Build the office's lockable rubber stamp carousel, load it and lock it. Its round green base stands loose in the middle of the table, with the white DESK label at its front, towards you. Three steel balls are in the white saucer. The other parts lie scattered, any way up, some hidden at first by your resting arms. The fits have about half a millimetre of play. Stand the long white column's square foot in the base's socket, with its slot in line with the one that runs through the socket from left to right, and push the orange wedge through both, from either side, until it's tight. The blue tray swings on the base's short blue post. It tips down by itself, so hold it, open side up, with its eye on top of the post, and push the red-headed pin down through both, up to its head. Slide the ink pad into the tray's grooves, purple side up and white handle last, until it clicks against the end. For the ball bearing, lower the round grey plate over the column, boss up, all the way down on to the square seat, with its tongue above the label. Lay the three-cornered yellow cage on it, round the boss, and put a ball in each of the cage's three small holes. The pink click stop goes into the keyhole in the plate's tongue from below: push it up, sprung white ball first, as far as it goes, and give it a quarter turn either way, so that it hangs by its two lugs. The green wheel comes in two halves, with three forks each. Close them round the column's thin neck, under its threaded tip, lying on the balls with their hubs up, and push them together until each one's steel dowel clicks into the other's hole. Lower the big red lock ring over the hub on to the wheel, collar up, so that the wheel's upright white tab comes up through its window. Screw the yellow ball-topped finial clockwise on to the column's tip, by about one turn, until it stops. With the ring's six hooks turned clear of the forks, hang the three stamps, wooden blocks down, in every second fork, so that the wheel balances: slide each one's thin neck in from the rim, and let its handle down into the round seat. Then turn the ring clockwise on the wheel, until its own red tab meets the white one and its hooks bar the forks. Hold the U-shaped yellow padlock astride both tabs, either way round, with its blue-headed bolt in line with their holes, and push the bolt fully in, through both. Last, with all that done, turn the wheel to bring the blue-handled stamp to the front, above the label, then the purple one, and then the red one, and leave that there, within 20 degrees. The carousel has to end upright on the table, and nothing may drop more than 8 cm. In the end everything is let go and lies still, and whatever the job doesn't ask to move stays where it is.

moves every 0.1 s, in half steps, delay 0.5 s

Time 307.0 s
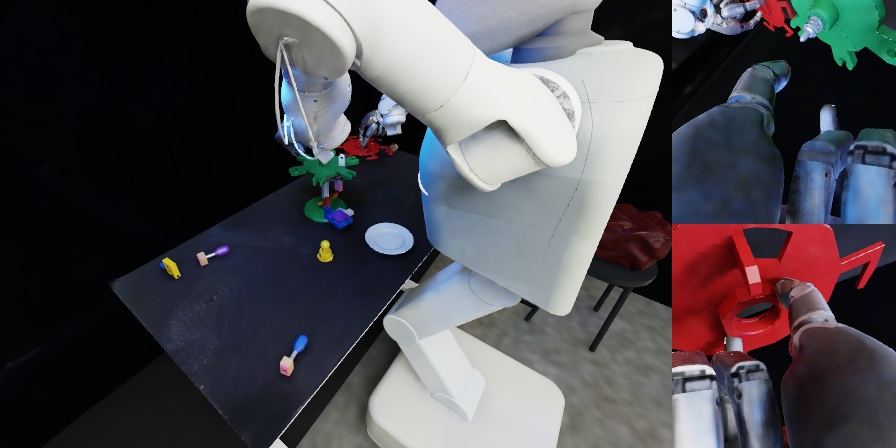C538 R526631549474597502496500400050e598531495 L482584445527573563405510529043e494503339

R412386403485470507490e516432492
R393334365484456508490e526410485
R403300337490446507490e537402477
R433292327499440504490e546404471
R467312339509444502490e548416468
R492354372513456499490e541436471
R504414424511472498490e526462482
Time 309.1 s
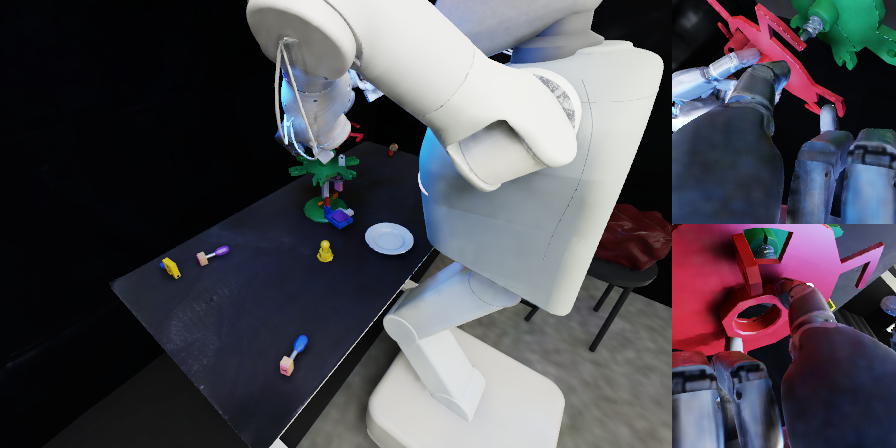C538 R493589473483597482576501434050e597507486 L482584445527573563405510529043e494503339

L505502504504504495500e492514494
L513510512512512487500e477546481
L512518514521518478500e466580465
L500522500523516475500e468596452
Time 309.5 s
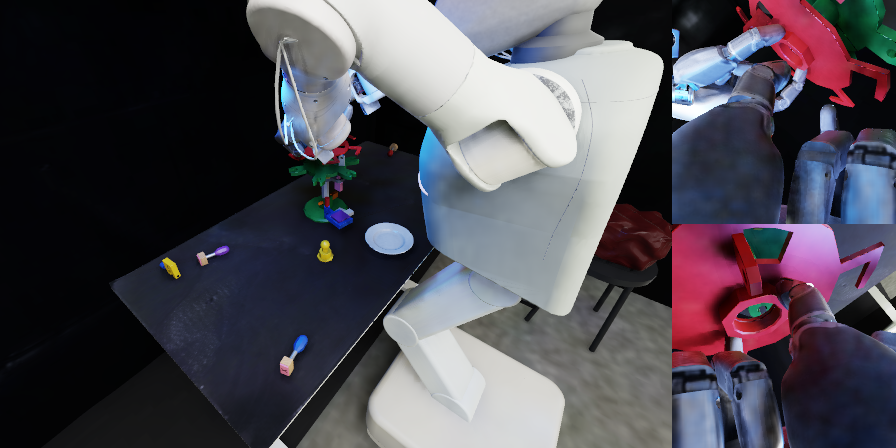C538 R491594468484597481579501438050e592510485 L482584445527573563405510529043e493505339

L486522485521510478500e481586449
L483518483512504487500e492556464
L493508490504502495500e499522484
hold
hold
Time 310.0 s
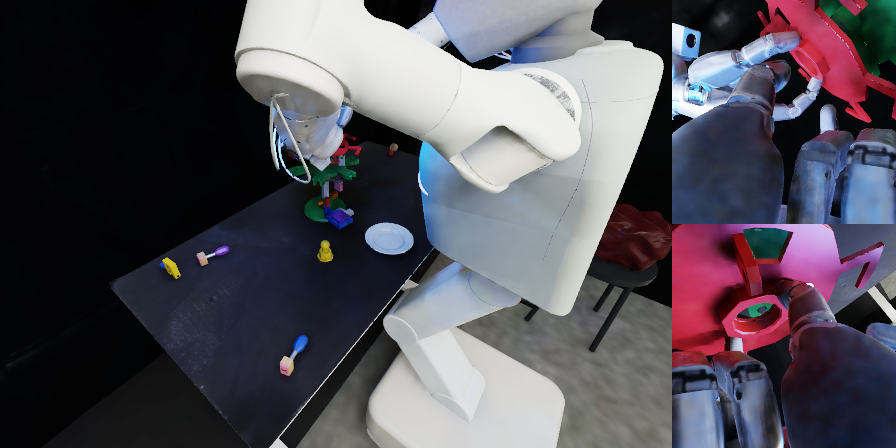C538 R491594468484597481579501439050e592510485 L484586447541562567410517540043e489514334

hold
hold
R500502500
R500506500
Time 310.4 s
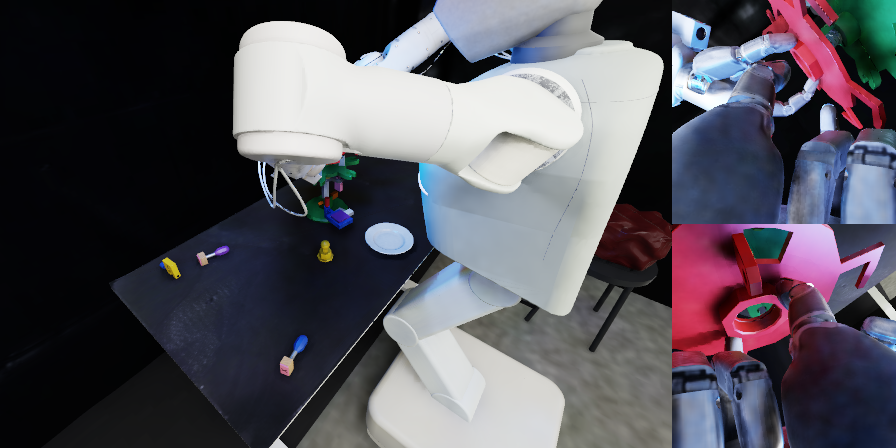C538 R491594468484597481579501439050e592510485 L482589444548553570413521544043e487525328

R500508500
R500508500
R500506500e492492491
Re493488490
R498502499
R500506500
R500508500
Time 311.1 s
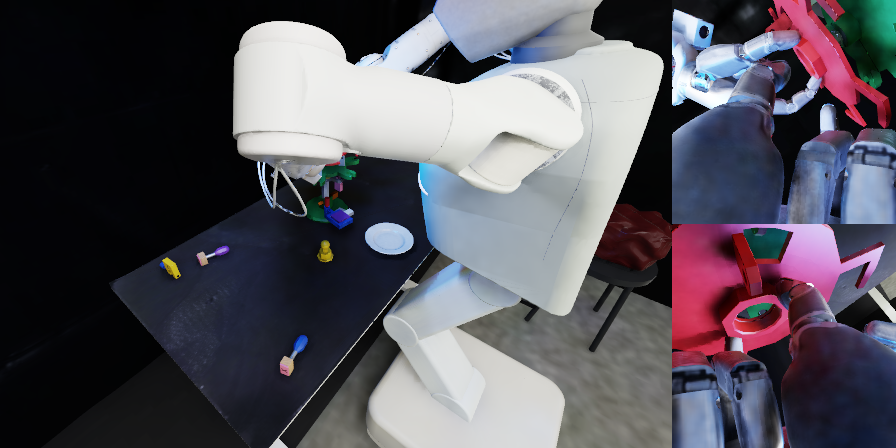C538 R492595468484597480579500438050e592510485 L482589444549553570413521545043e487525328

R499508502
R499508502
hold
R500504500e493492492
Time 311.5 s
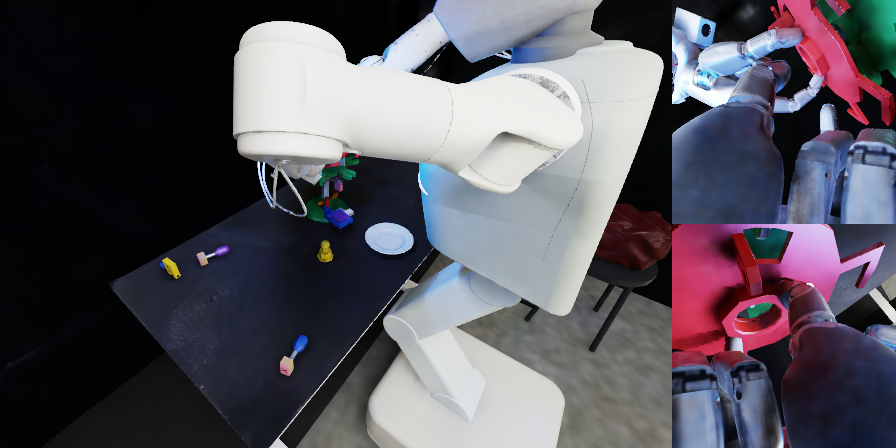C538 R492596468484597481579500439050e591509484 L482589444549553570413521545043e487525328

R500506500e492492491
R498506499
R500506500
R499506502
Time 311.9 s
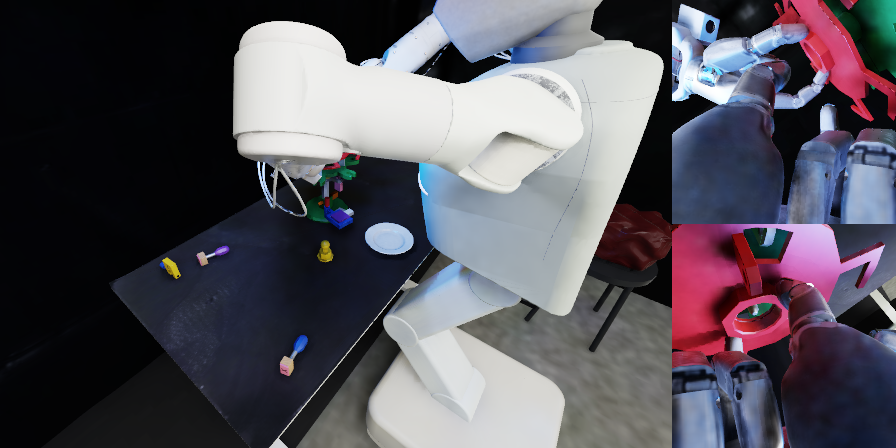C538 R492598468484597480579500438050e590510484 L482589444549553570413521545043e487525328

R499504502
R500504500
R500506500
R500508500
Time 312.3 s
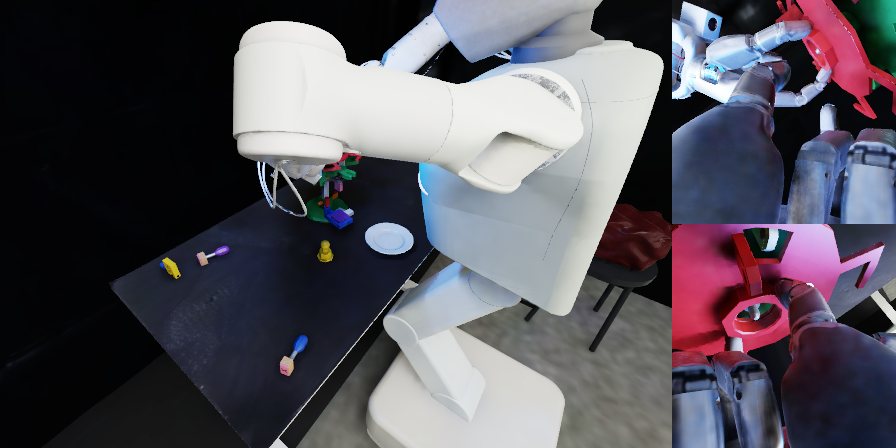C538 R492599468484597481579500439050e589509483 L482589444549553570413521545043e487525328

R498508499
R497506500
hold
R500504500e493494492
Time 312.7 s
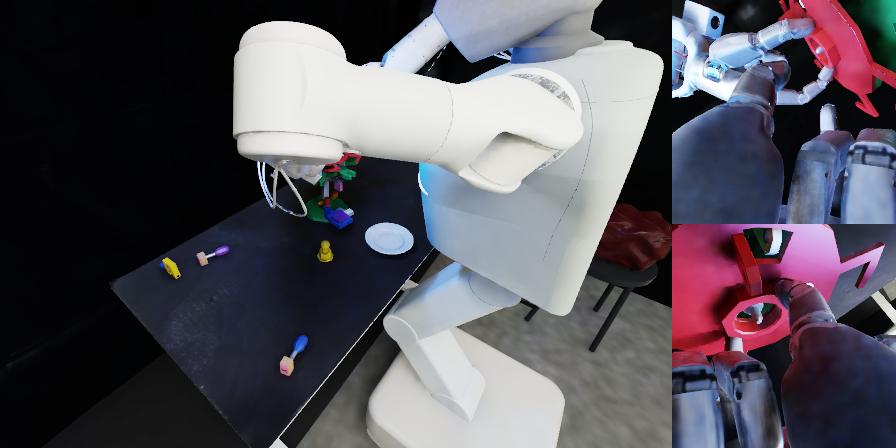C538 R492600468484597480579500438050e589510483 L482589444549553570413521545043e487525328

R500506500e493496492
R500506500
R500508500
R498508499
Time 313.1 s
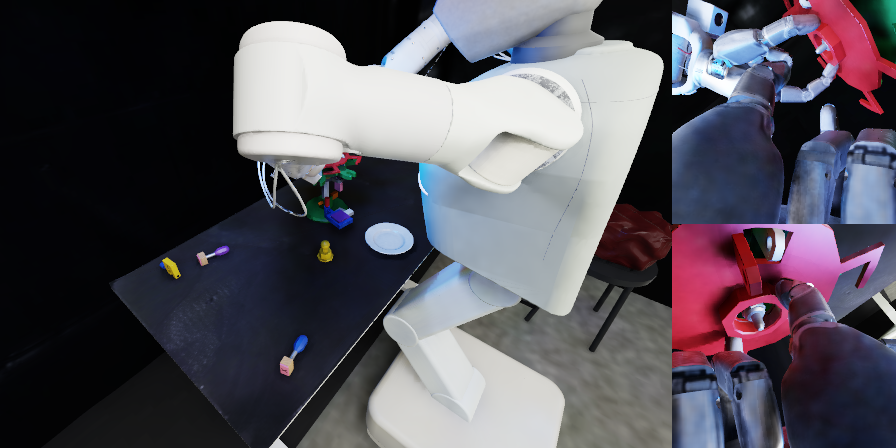C538 R492602468484597480579500438050e588510483 L482589444549553570413521545043e487525328

R499504502
R499504502
R500506500
R500506500
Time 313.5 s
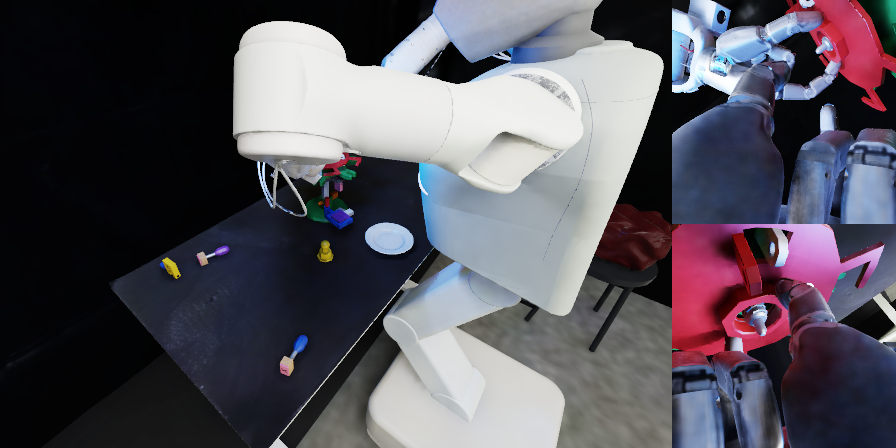C538 R492603468484597480579500438050e587510482 L482589444549553570413521545043e487525328

R500506500
R500508500
R500506500
R499506502
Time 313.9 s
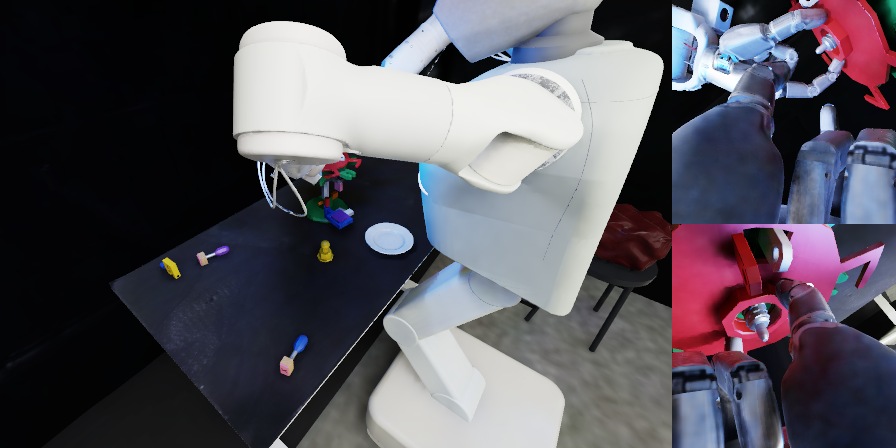C538 R492604468484597480579500438050e587511482 L482589444549553570413521545043e487525328

R499506502
R500506500
R498506499
R498506499
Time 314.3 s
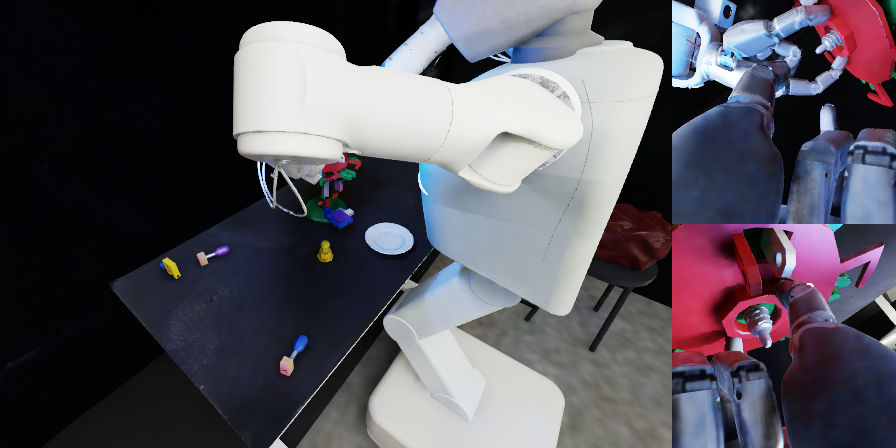C538 R492605468484597480579500438050e586512482 L482589444549553570413521545043e487525328

R500506500
R500506500
hold
hold
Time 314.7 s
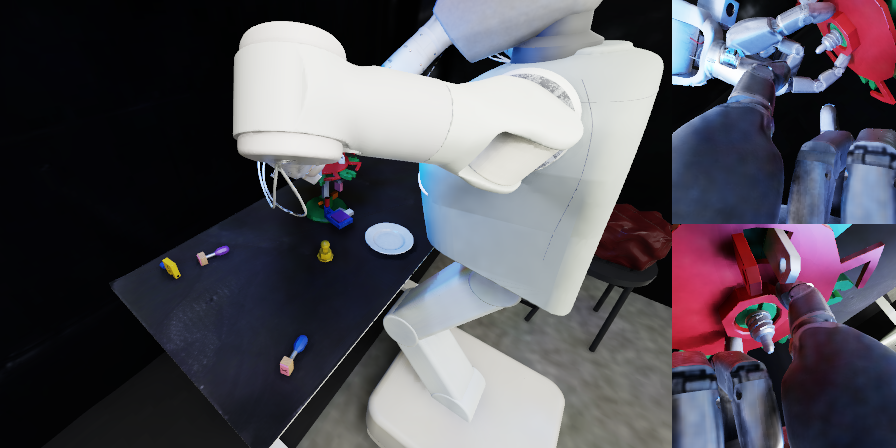C538 R492607468484597480579500438050e586512482 L482589444549553570413521545043e487525328

hold
hold
L502490494498498503511
L502480487495498506511
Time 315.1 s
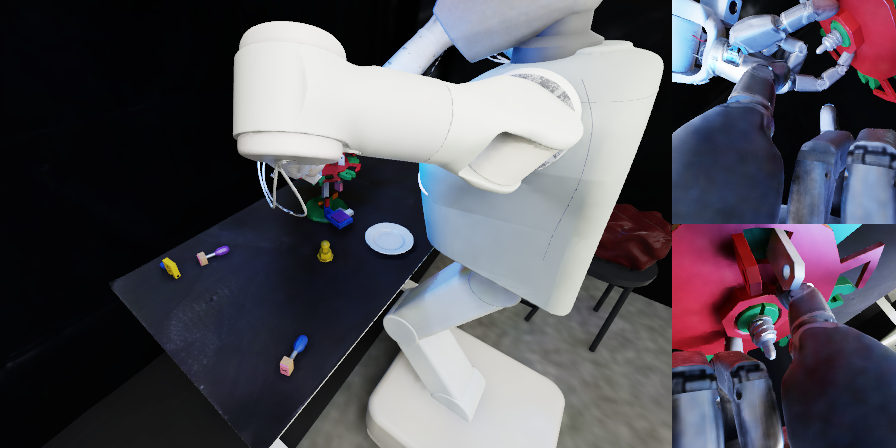C538 R492608468484597480579501438050e585513482 L482589444549553570413521545043e487525328

L501478486495498506506
L502480487496498505500
L504482488496498505500
L503484490495498504500
L499492494
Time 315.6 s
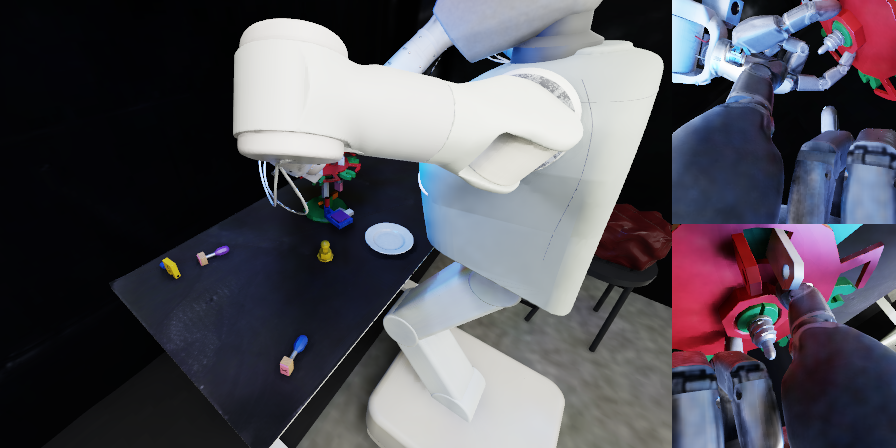C538 R492608468484597481579501439050e585513482 L483587444547554569413520544050e488524327

hold
hold
hold
hold
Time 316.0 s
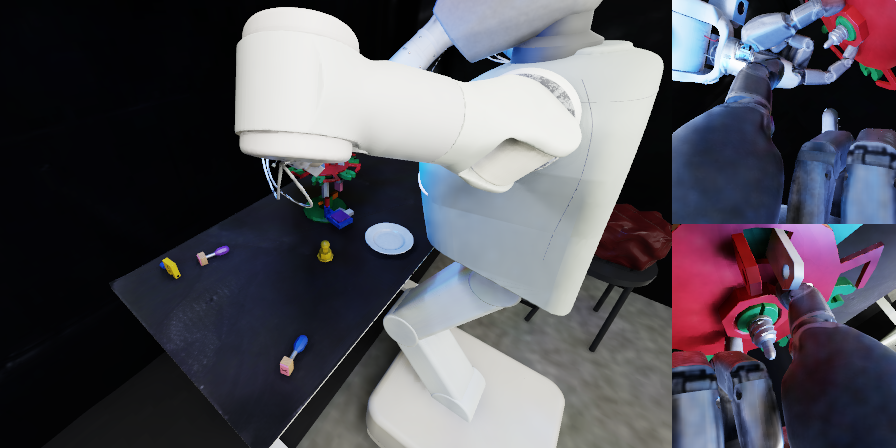C538 R492608468484597481579501439050e585513482 L483583441544558568411518542053e490522323

hold
R500500500498500499514
R500500500498500499513
R502502501500502500513
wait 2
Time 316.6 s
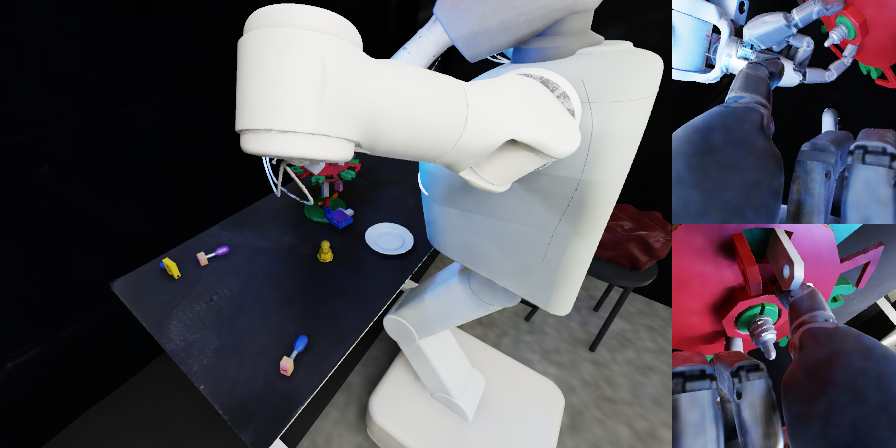C538 R492608468484597481579501439050e585513482 L483583440544559568411518542053e490521322

hold
hold
R500492500500500500505
R502486501500500500505
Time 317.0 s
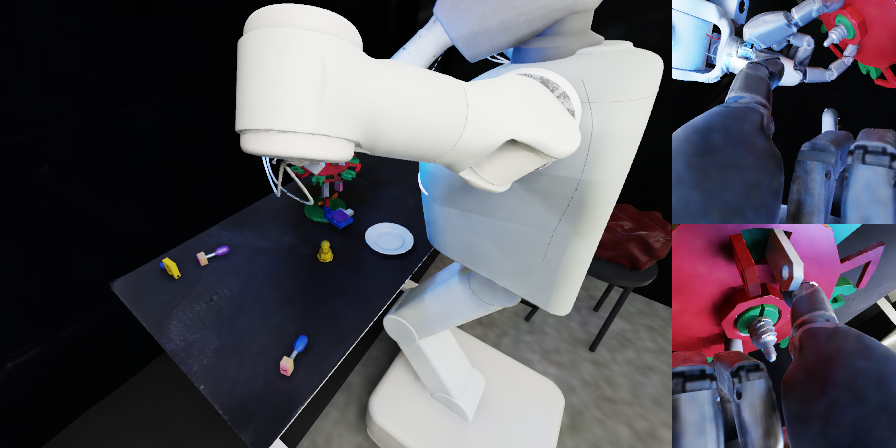C538 R492608468484597480579500438056e585513482 L483583440544559568411518542053e490521322

R502486501
R502488501
R502488501
R502492501
R500492500
R500492500
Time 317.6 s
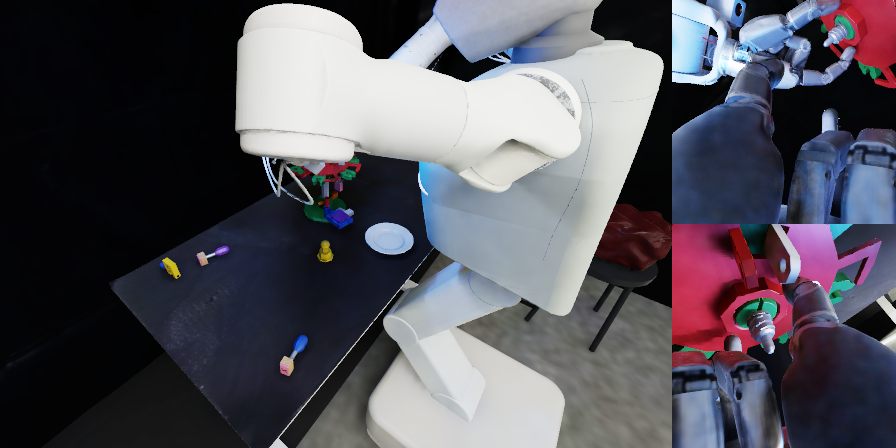C538 R492606469484597480579500438060e586512482 L483583440544559568411518542053e490521322

R502492501
R502494501
R500492500
R500492500
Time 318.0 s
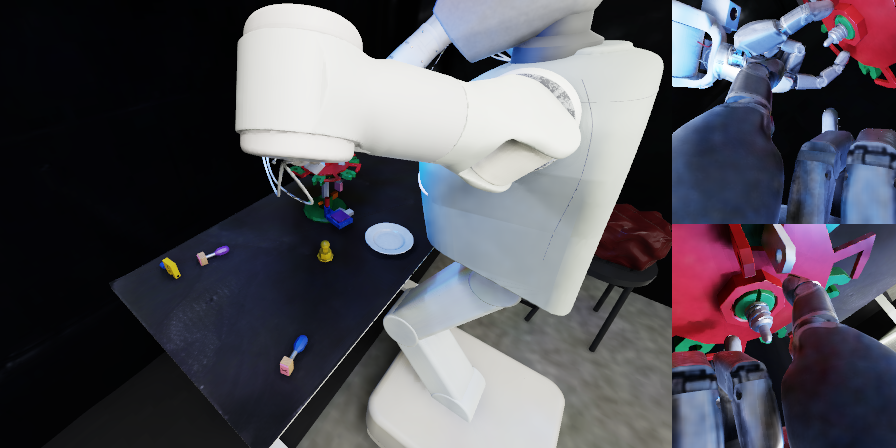C538 R492604469484597480579500438060e587511482 L483583440544559568411518542053e490521322

R502494501
R503494500
R501492498
R500492500
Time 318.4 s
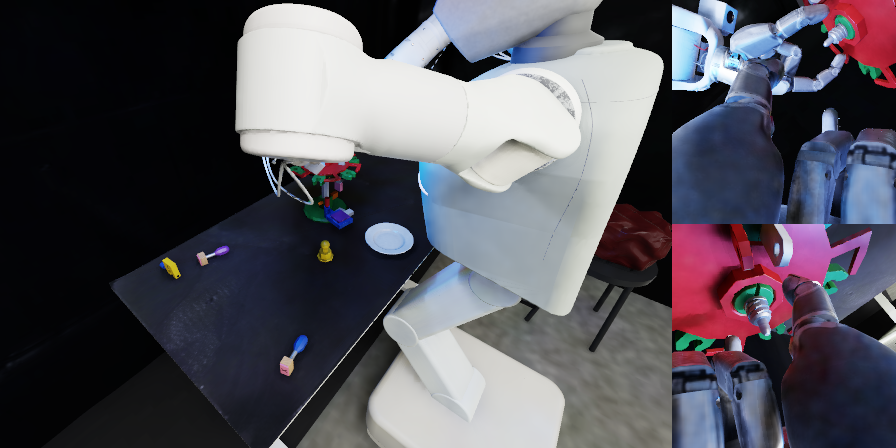C538 R492602469484597480579500438060e588510482 L483583440544559568411518542053e490521322

R502494501
R502494501
R500496500
hold
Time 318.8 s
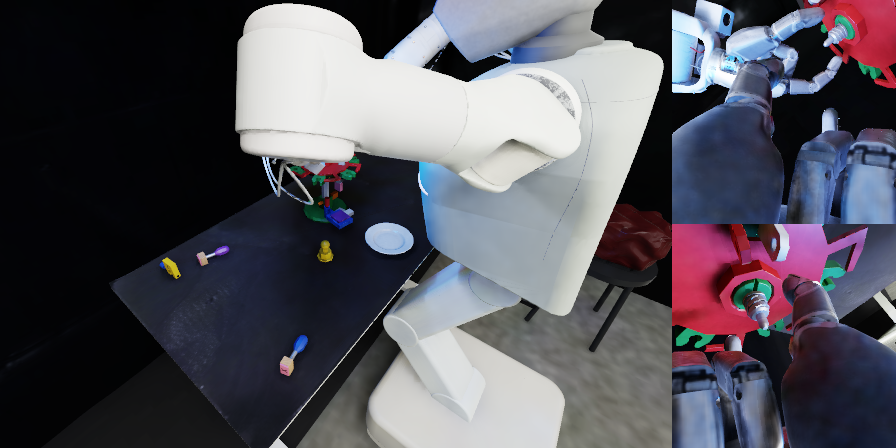C538 R492601469484597480579500438060e588509482 L483583440544559568411518542053e490521322

hold
hold
hold
L500508497e500504500
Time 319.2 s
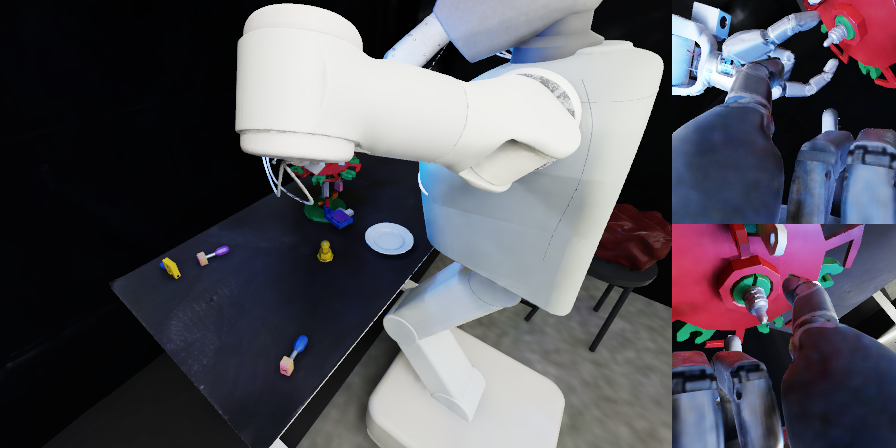C538 R492600470484597481578500438060e589508482 L483583440544559568411518542053e490522322

L497532490495498504500e497510500
L494560481488496509500e493518502
L494584471483494513500e492528504
L496602462482494514500e490536503
L499610454481494516500e492542501
L503614448483494517500e493544500
L511610444483494517500e496546499
